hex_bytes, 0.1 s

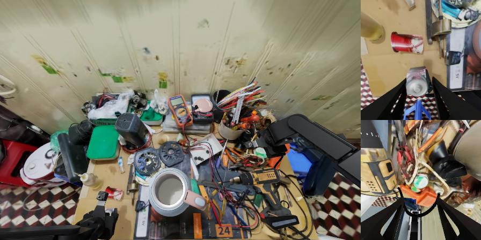R 380 614 219, 20 98 3, -15 0 99, 70. L -267 664 -40, 2 97 26, 100 0 -8, 48. Base. Camera 730, 0 86 50, 100 0 0

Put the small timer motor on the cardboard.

7DF8038557FF7DE80248A7E67FB840800800800F21800800800
